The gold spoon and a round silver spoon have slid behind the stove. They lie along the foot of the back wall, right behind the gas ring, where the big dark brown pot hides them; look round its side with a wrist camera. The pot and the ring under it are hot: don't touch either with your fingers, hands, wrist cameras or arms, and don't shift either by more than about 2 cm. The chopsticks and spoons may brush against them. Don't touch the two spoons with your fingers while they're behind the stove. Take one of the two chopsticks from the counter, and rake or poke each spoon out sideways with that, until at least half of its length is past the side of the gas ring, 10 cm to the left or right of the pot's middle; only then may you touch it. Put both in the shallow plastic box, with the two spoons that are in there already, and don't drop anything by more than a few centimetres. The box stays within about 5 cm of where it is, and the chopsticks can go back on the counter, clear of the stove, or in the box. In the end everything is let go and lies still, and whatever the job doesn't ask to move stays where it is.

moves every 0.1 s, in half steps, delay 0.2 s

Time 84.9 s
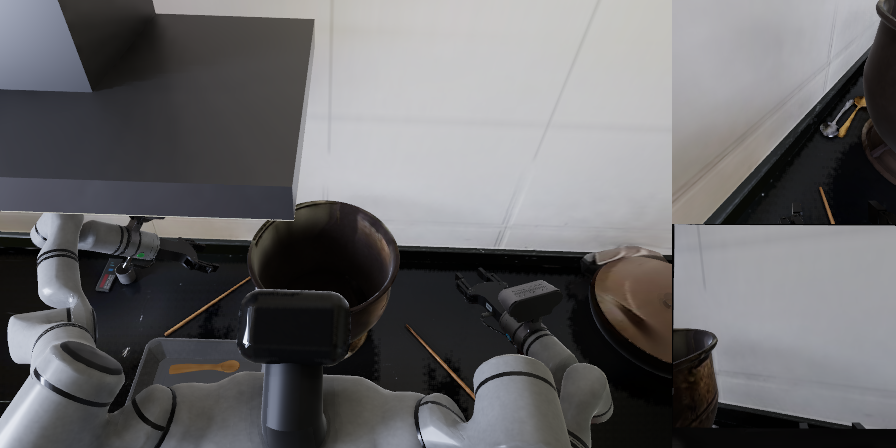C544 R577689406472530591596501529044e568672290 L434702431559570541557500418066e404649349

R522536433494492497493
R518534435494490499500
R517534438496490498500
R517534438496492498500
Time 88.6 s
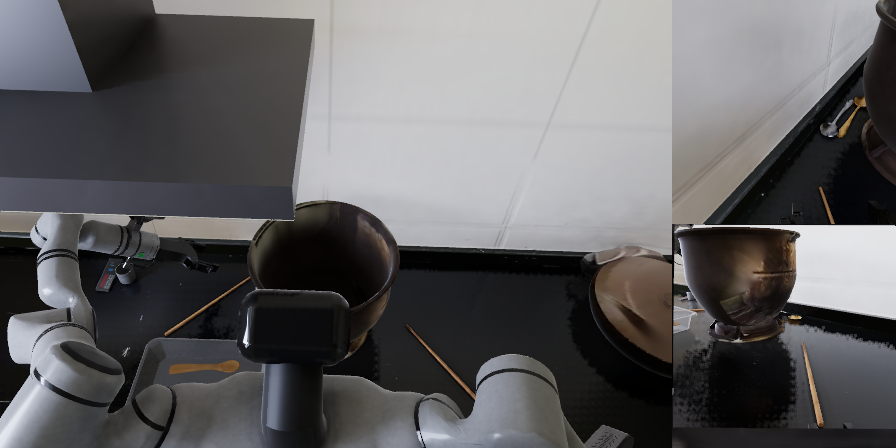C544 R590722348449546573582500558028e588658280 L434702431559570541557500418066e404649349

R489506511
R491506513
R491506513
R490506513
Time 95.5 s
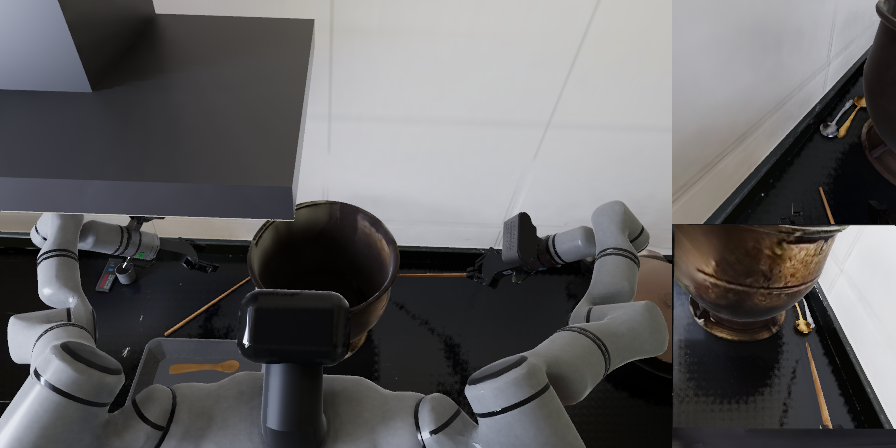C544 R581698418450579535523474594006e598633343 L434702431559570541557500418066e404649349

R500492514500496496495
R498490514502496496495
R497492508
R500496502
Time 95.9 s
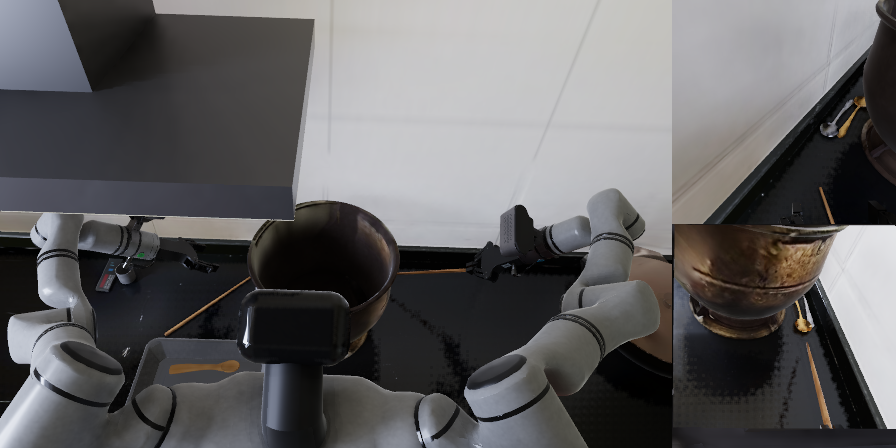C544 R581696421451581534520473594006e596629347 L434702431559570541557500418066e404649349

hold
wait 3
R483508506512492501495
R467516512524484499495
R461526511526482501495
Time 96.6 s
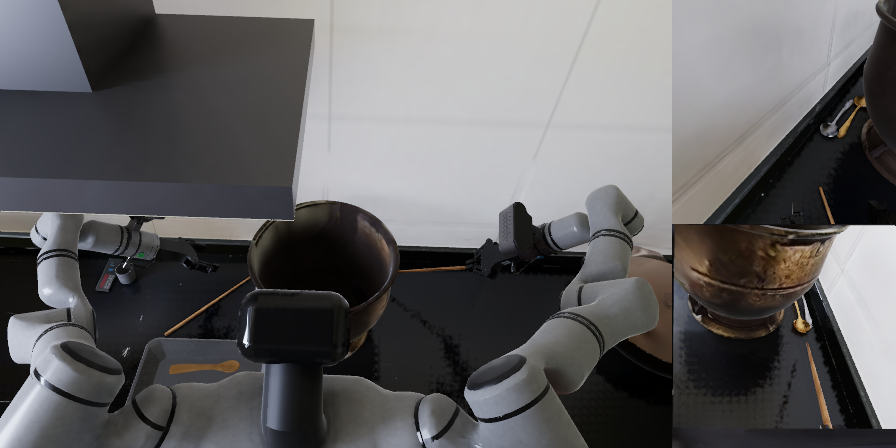C544 R580696422451580536517469593006e595631346 L434702431559570541557500418066e404649349

R461524511526482501495
R457522513529482503495
R457522513529482503495
R457524511529484503495
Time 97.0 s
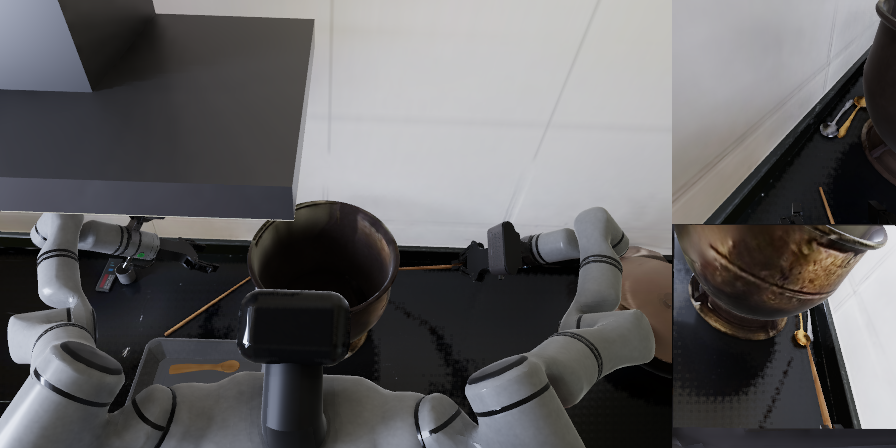C544 R572700425446572544503449586006e595641341 L434702431559570541557500418066e404649349

R455520513529484503495
R453522512529486503495
R453520512530488502495
R451522510531488504495
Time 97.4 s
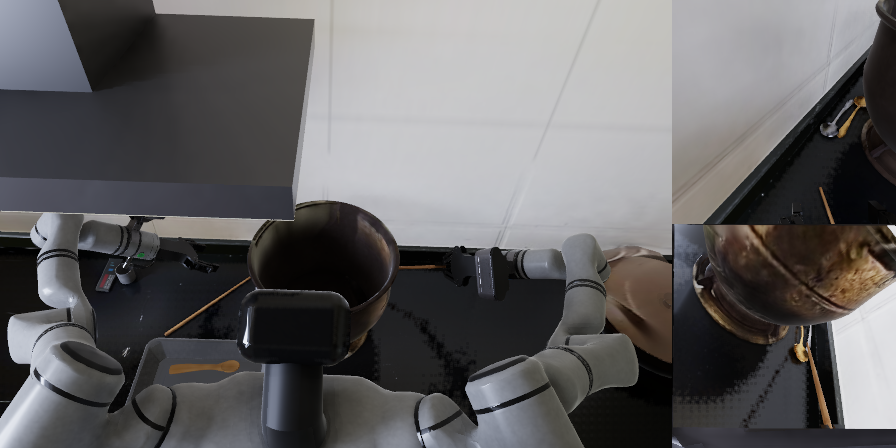C544 R563704428440561551493432573006e592649337 L434702431559570541557500418066e404649349

R449522510529488505495
R441522513525490505495
R431522516525490507495
R447514512517494506495
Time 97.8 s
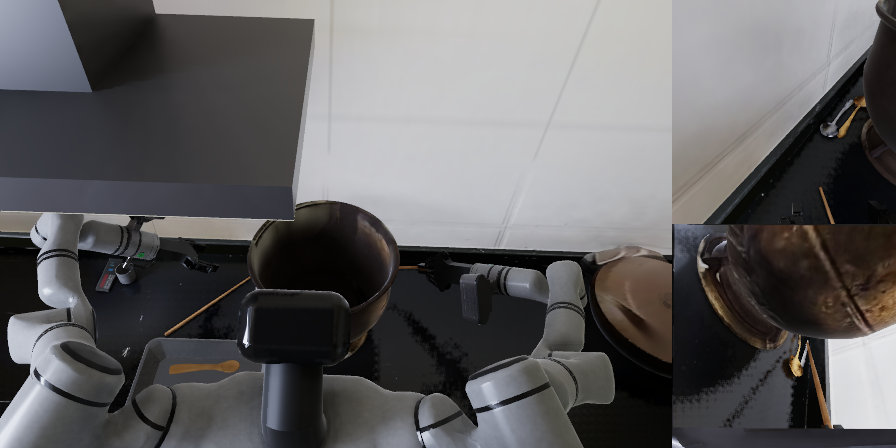C544 R554709430434549558487417555006e586655336 L434702431559570541557500418066e404649349

R447512510503498508495
R438510518499498508495
R439510513497498508495
R439508515493500507495
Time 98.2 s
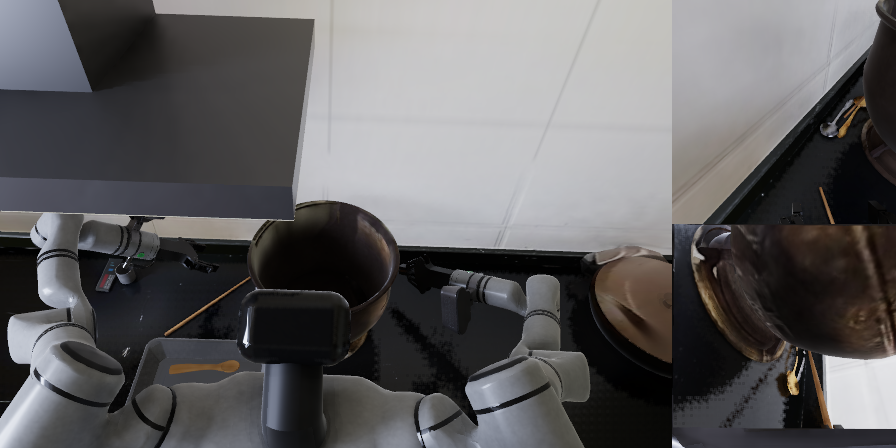C544 R542712433430542558489414549006e580658339 L434702431559570541557500418066e404649349

R435512516487502508495
R443508513491500507495
R467508514503494492495
R484510518511488476495
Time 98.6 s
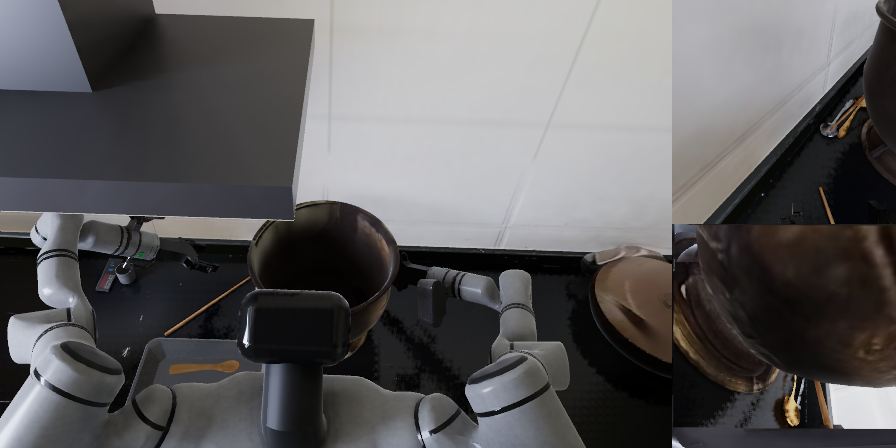C544 R532714435429542556493416554006e576658342 L434702431559570541557500418066e404649349

R506496519519488476495
R528484519526492481495
R547480519520496482495
R550478516514496482495
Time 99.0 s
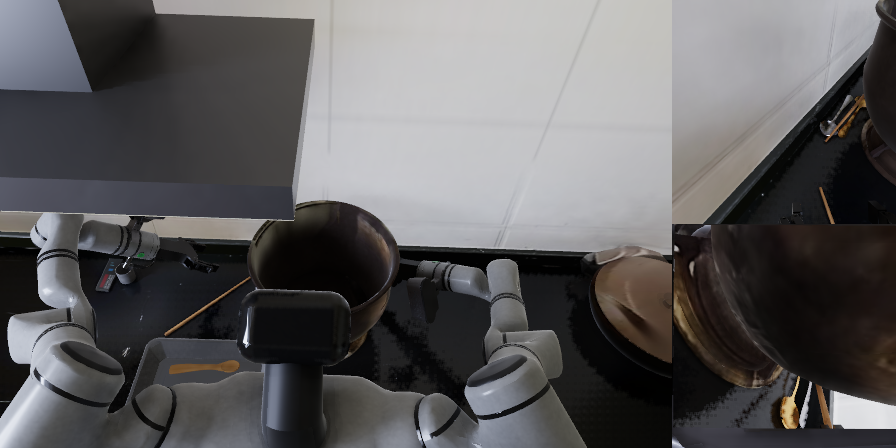C544 R531713439431546556476412542006e575656345 L434702431559570541557500418066e404649349

R560470513496502482495
R565466508478508484495
R561464505476514485495
R554470500472518487495
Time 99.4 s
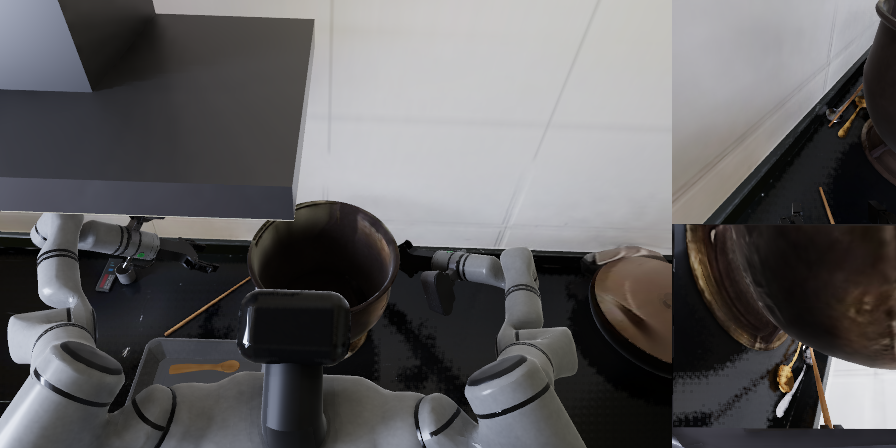C544 R540709441436553556468416543006e579654345 L434702431559570541557500418066e404649349

R548478494473520489495
R550480494473522491495
R550484494473522495495
R556490493474524499495
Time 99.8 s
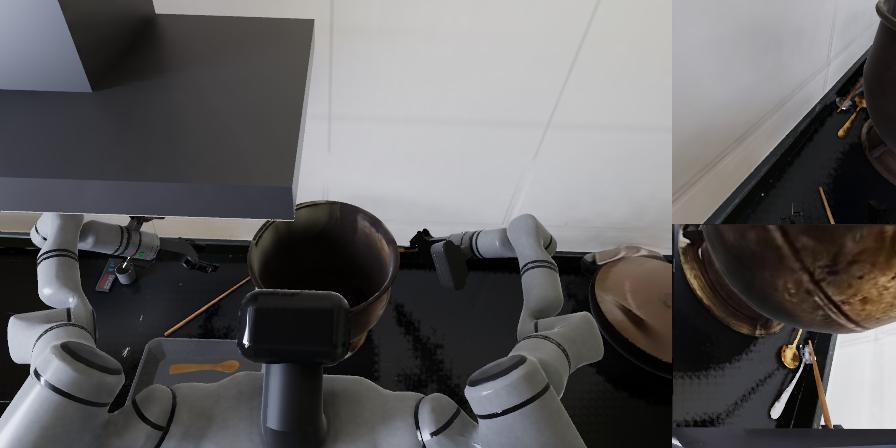C544 R551704441448568551471430565006e585647346 L434702431559570541557500418066e404649349

R557494491474524503495
R557496489474524505495
R555494487474526505495
R553494488474528505495
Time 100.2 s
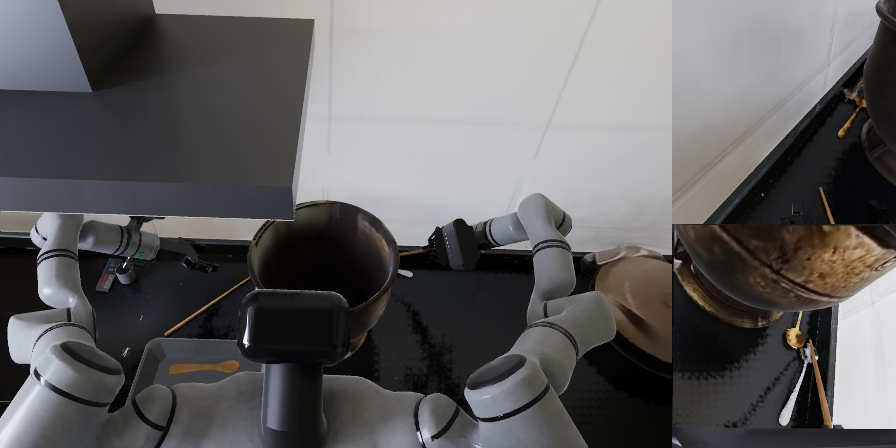C544 R563702438456578544487446583006e587639350 L434702431559570541557500418066e404649349

R552496484476530505495
R552496482479530507495
R560498477481530506495
R564496476482530504495
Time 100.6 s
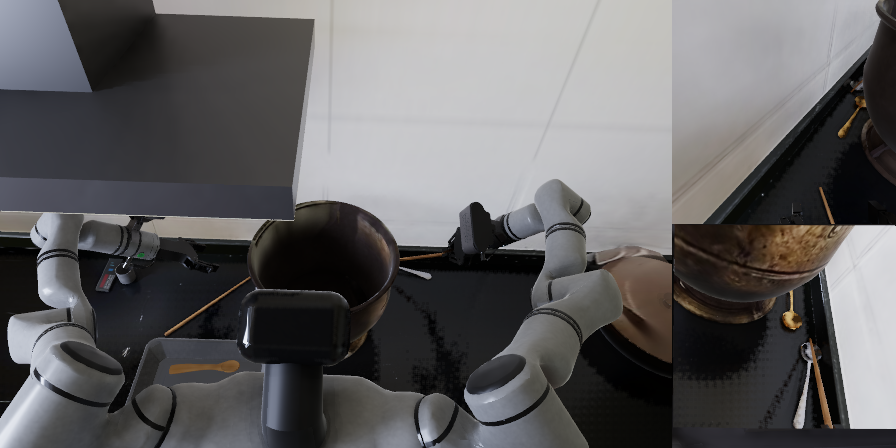C544 R574702435461584538509462592006e588632353 L434702431559570541557500418066e404649349

R568498478492522501495
R566498482500514498495e524500479
R549500486500508498495
R515480492498504498495
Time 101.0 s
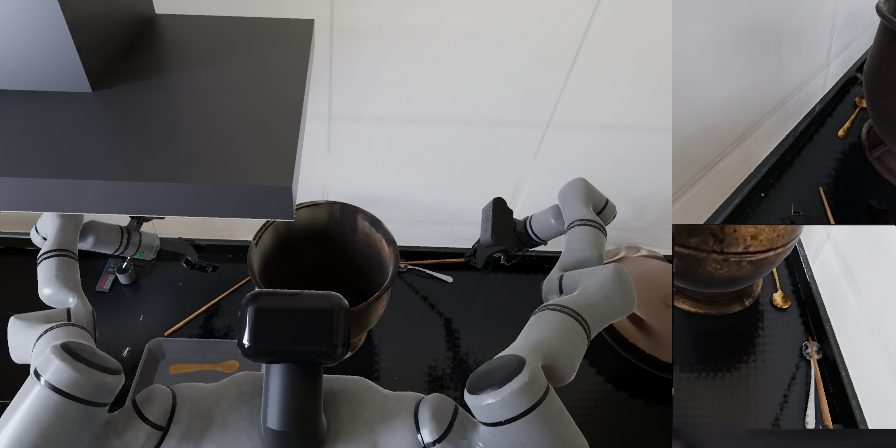C544 R587701430466586539525468592006e591628352 L434702431559570541557500418066e404649349

R492460497494502501495
R488470487494498503495
R490484481495498505495
R491494479495496505495
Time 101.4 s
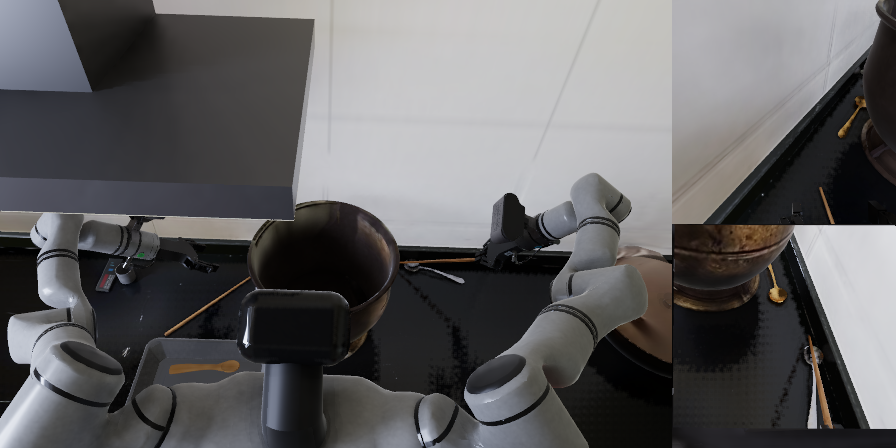C544 R588696428467587536526471592006e593626351 L434702431559570541557500418066e404649349

R494496485
R493494489496498502495
R494496487495498505495e498494502
R495494489
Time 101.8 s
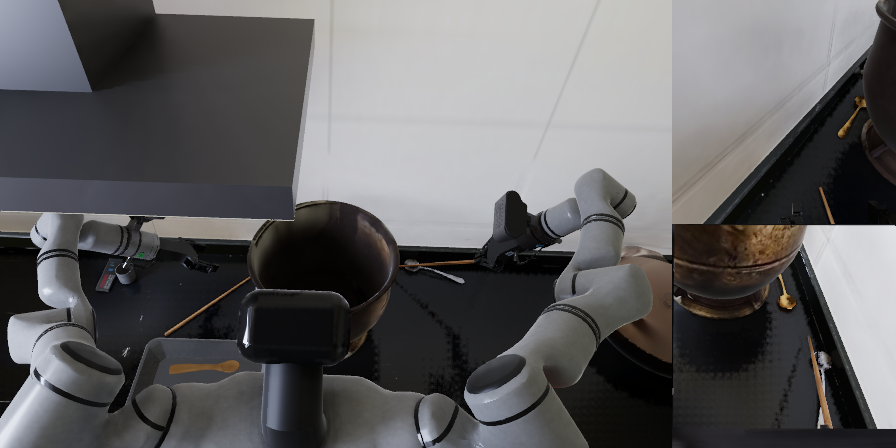C544 R587696425464587533525475594006e593625351 L434702431559570541557500418066e404649349

R493494491498498502495e505502495
R497500490
hold
hold
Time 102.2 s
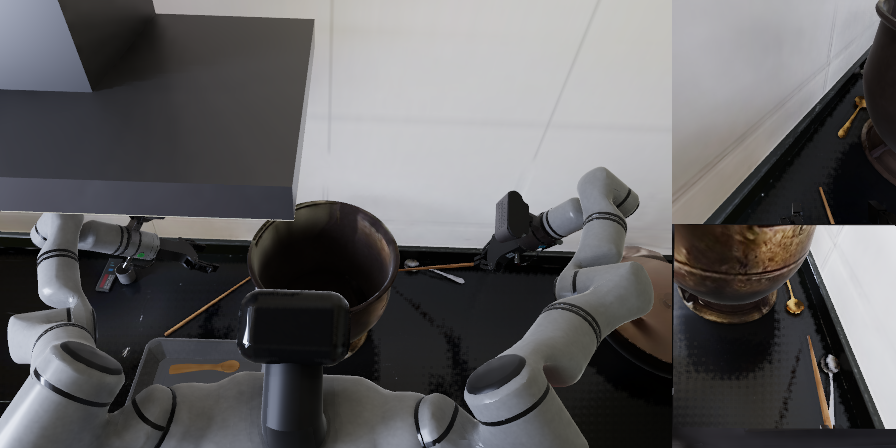C544 R586695422462588530524478595006e593625351 L434702431559570541557500418066e404649349

hold
hold
R529500505504506498495
R559502509509512493495
R563502509509512491495
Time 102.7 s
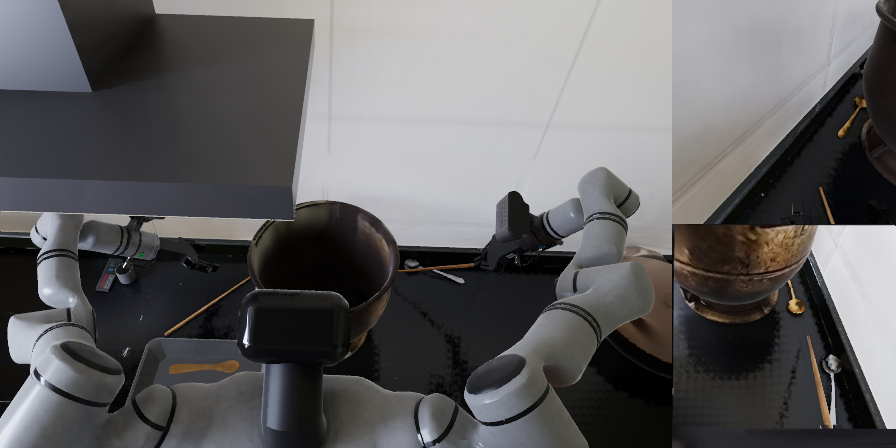C544 R587695423463587532525477594005e594625350 L434702431559570541557500418066e404649349

R563502507507510491495
R568502512509512491495
R562502511509512491495
R532520502505506495495
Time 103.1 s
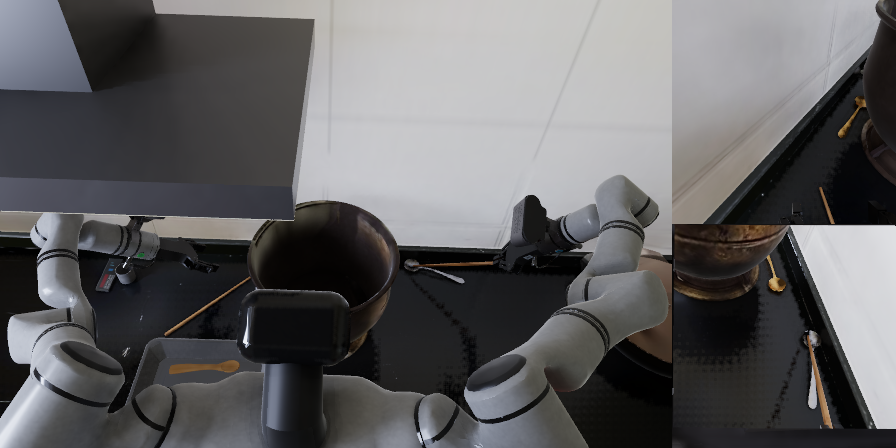C544 R601695425471587540531469590005e597625347 L434702431559570541557500418066e404649349

R508538497
R501530476491510505495
R505510455483518510495
R512500446479520513495
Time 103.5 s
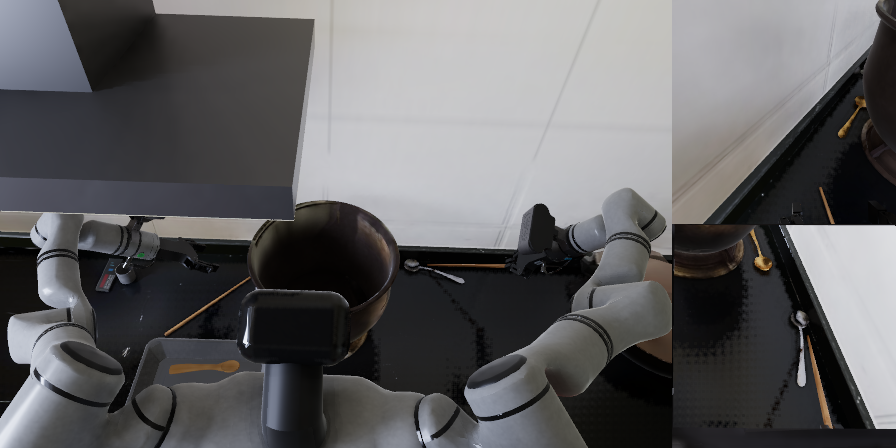C544 R605699424474587542534467588005e598627345 L434702431559570541557500418066e404649349

R513502444479522513495
R492498449485514506495
R472500449490504501495
R486480469
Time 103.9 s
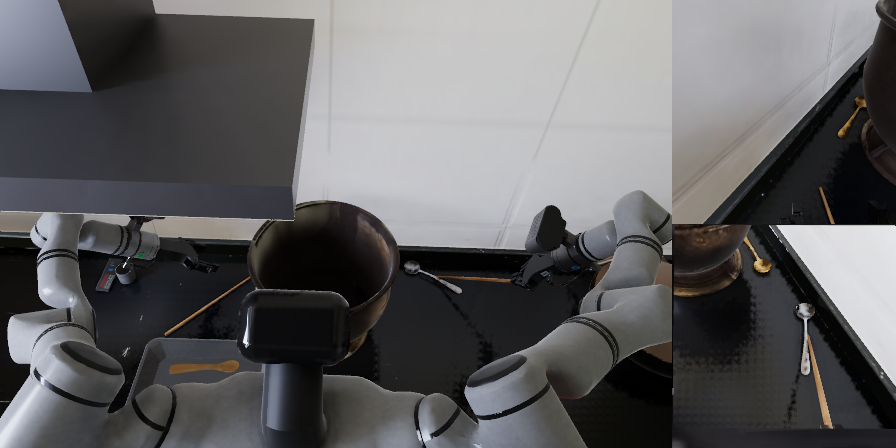C544 R606699413473590533551484585005e601627342 L434702431559570541557500418066e404649349

R509458491
R487464526504490500495
R452488540508478501495
R459500527506484501495
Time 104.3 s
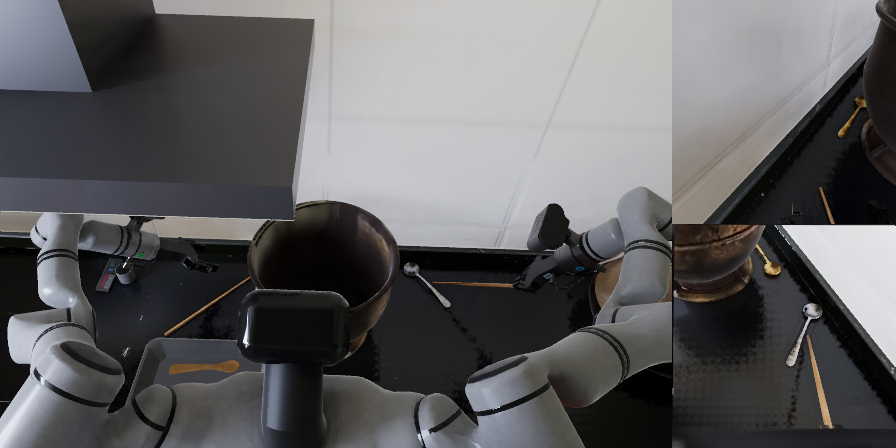C544 R604694410472591531548485586005e602628339 L434702431559570541557500418066e404649349

R465502524504486500495
R461504527504484500495
R457502529504484502495
R476502517502490500495
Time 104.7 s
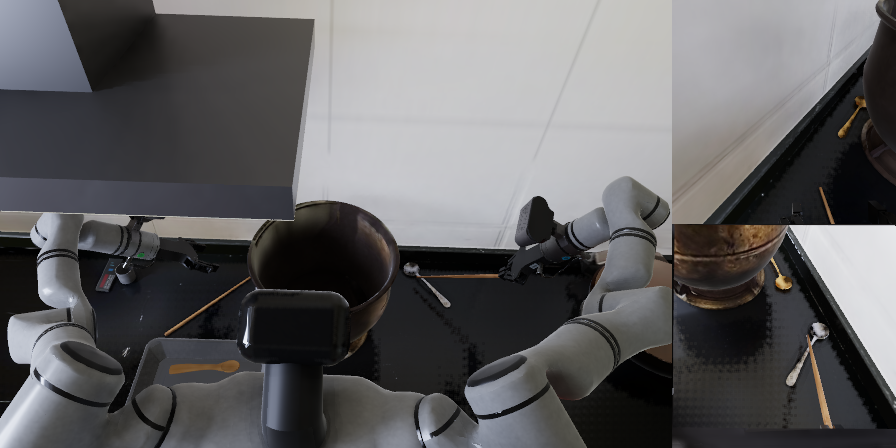C544 R596694415469590531538482591005e600627343 L434702431559570541557500418066e404649349

R482500514502492500495
R479502513504492500495
R478502515504492500495
R483504510502494500495
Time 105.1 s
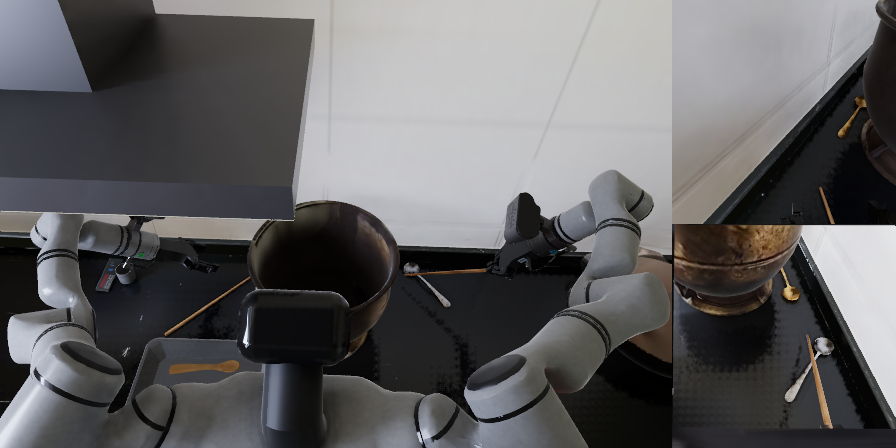C544 R591694419466589530530480593005e596626347 L434702431559570541557500418066e404649349

R485502510500494500495
R485502510502494500495
R485500512502494500495
R485502510
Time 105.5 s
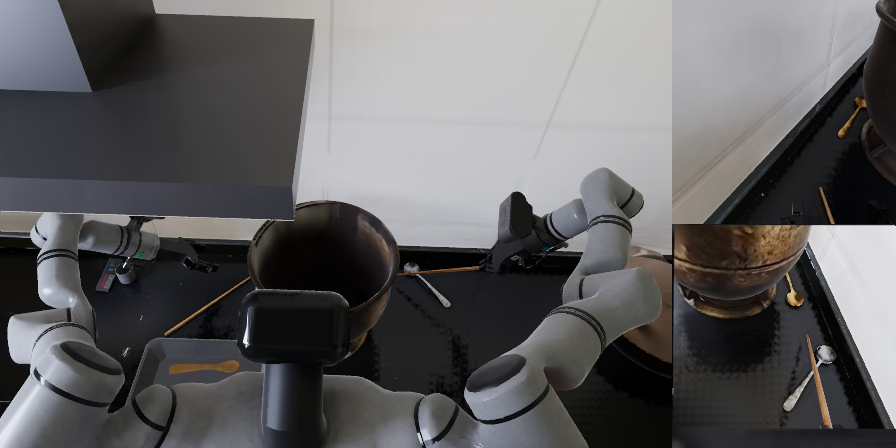C544 R588695421465589530526479594005e595625349 L434702431559570541557500418066e404649349

R489500507502496500495
R494500503
hold
hold
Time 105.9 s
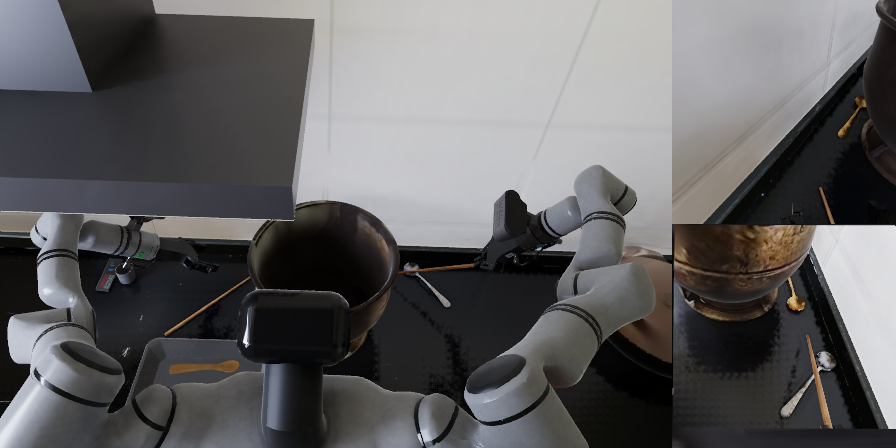C544 R586695422464589530524478595005e594625350 L434702431559570541557500418066e404649349

hold
R469502508500496502495
R439502513500492504495
R425502515500490504495
R451502508500492502495
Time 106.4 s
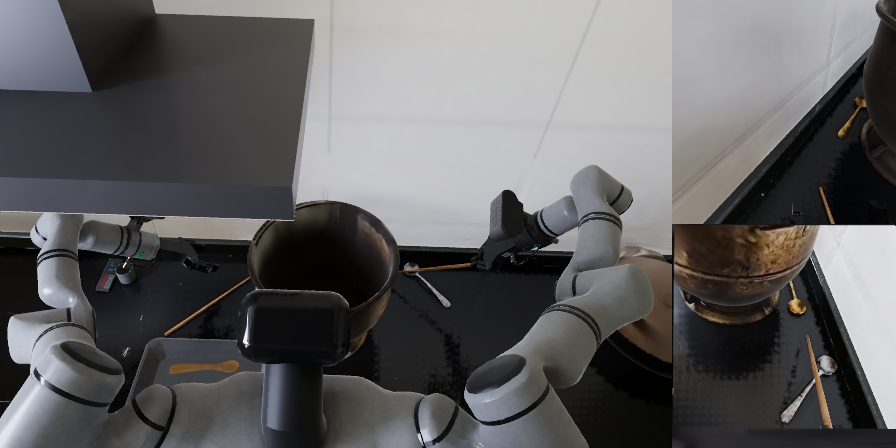C544 R580695424462588529522478595005e593626351 L434702431559570541557500418066e404649349

R450504506500492502495
R438506507500494502495
R429508509500492504495
R430510508500492502495
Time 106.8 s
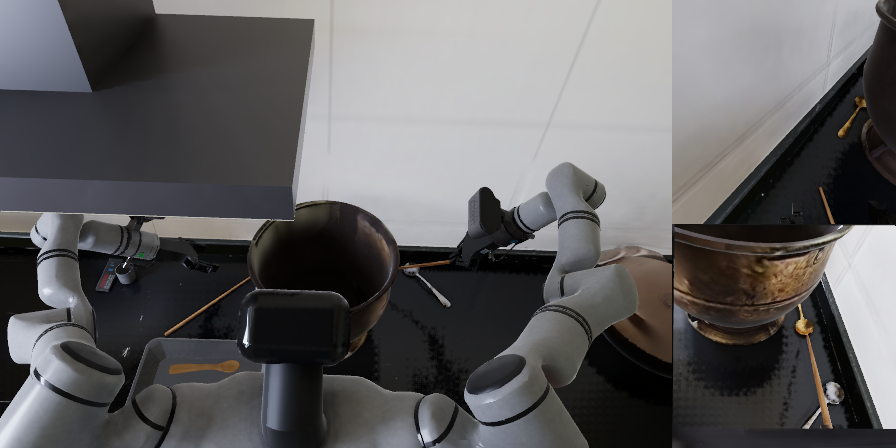C544 R570695425460587528518478596005e590629352 L434702431559570541557500418066e404649349

R429510509500494502495
R434508508502494502495
R460522505499496494495
R478532505497498488495
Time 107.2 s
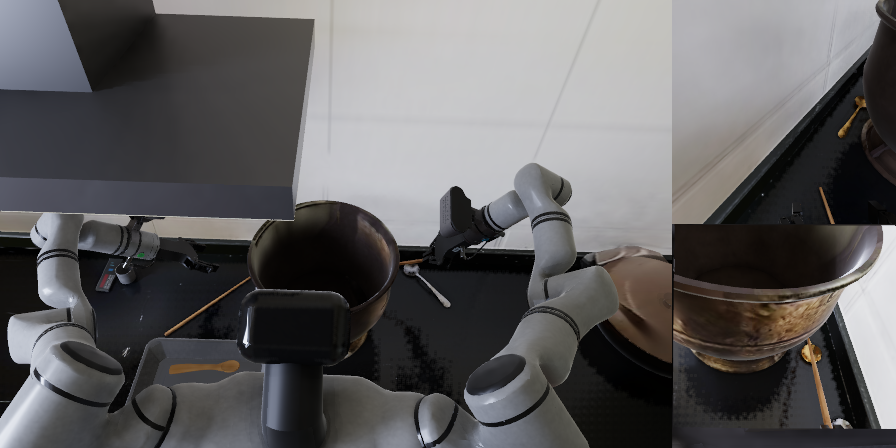C544 R555697427456586526514478597005e586633354 L434702431559570541557500418066e404649349

R502518514497500490495
R521502526
R540498531503502494495
R544496531505504493495
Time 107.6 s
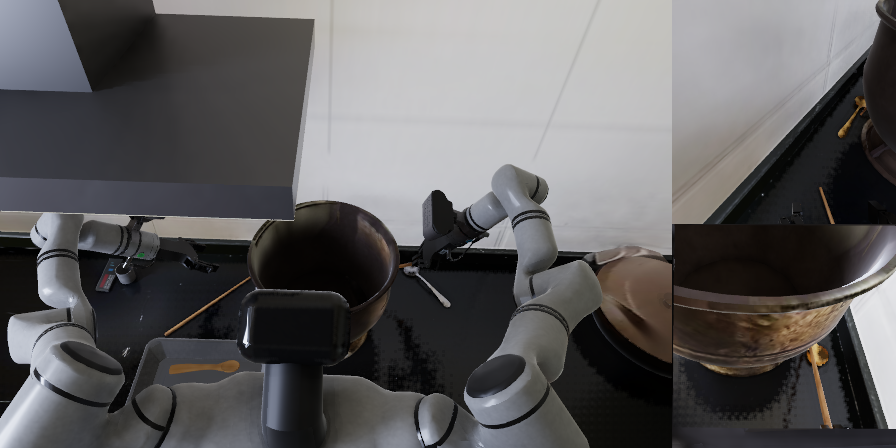C544 R554701429461589524512479597005e582632357 L434702431559570541557500418066e404649349

R553498524507506493495
R563498521509508493495
R571500506507506495495
R574500495506504497495
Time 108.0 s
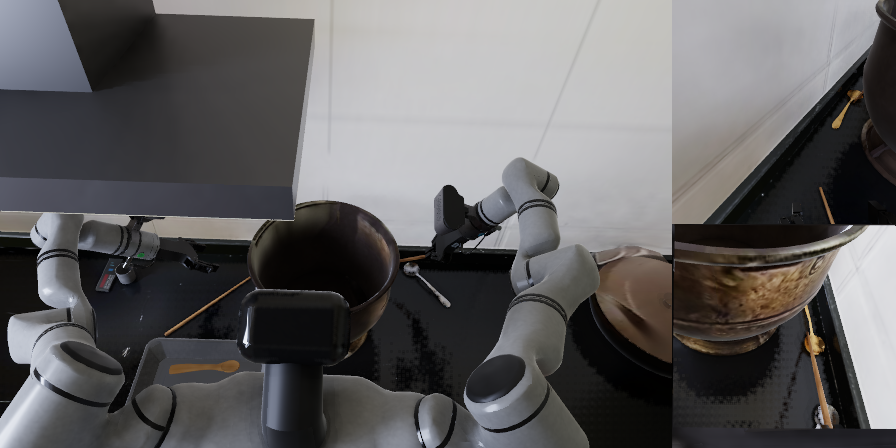C544 R564701435466589530514473595005e582628359 L434702431559570541557500418066e404649349

R541488487498508498495
R504476481490514499495
R486470482490512501495
R491474479490512499495
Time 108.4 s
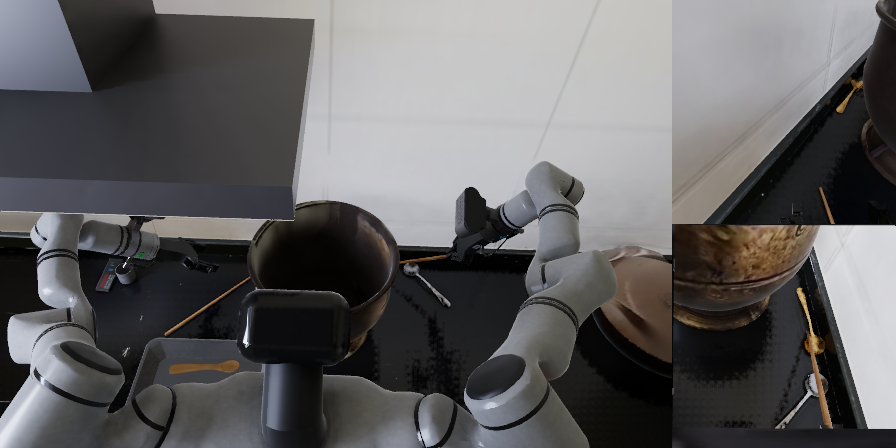C544 R572698433468590531520475595005e585627357 L434702431559570541557500418066e404649349

R490488513496508498495
R484500548504502498495
R484520538
R490534513
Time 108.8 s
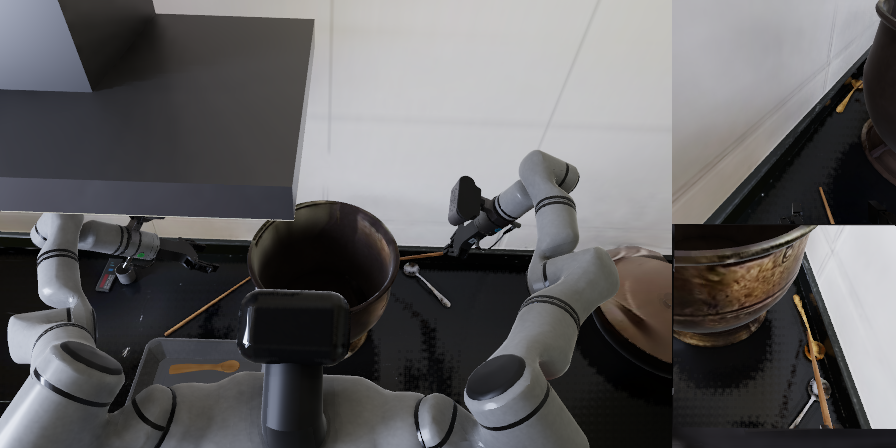C544 R570696435470591530526478594005e584626357 L434702431559570541557500418066e404649349

R512528482498504498495
R526510467494506499495e531526474
R537506455494508497495
R539504453494512497495
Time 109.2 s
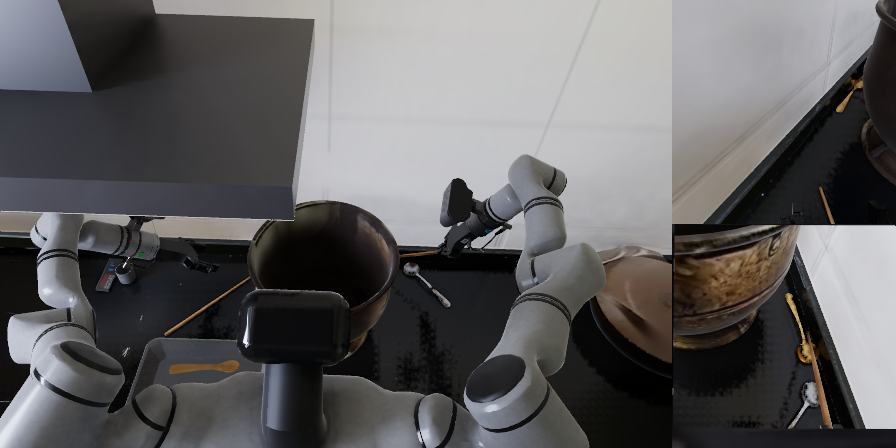C544 R570700434471591530527478594005e584628357 L434702431559570541557500418066e404649349

R538504443496514498495
R541504435496516500495
R529506454498508500495
R527506455498510498495
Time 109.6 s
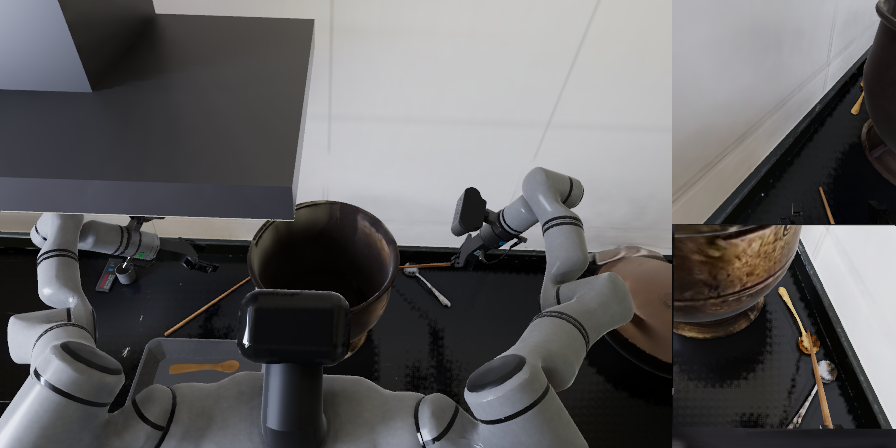C544 R576700423474592530536480591005e592634348 L434702431559570541557500418066e404649349

R527502442498514500495
R525506455496510500495
R523506453496510500495
R521500441498514500495
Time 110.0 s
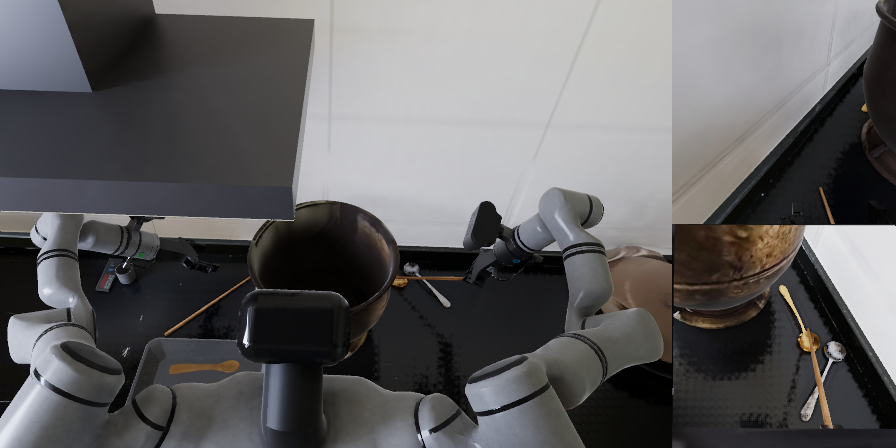C544 R581700414476592530543482589005e599638338 L434702431559570541557500418066e404649349

R520504451498510498495
R516504452498510498495
R517502440498514500495
R516506452496510500495
